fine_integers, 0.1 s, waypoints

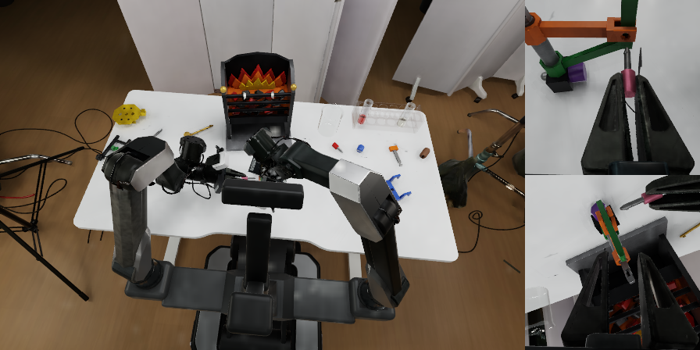R 275 14 158, 41 28 -87, 11 93 35, 22. L 289 81 90, 13 -92 -37, -99 -13 -4, 10. Camera -163 -15 902, 50 3 -87, 8 -100 1
27461,1417,15834,2578,26886,4549,2172,28915,8098,8996,15855,-14296,11106,1030

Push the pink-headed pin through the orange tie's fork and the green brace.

27461,1422,15626,1965,26541,3919,2120,29121,7756,9269,15817,-14395,11324,0
